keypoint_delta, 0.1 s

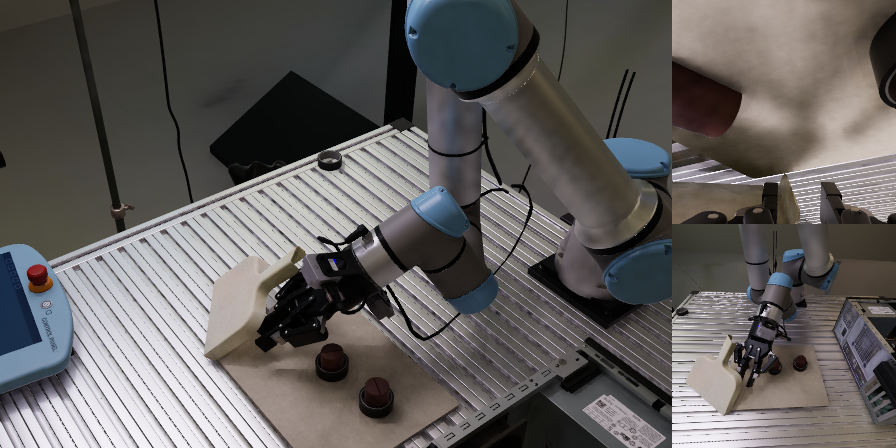R -102 840 823, -81 55 -19, 19 -6 -98, 26. Camera 891, 0 62 79, 100 0 0

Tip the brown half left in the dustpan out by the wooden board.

R490491493496497514493496505
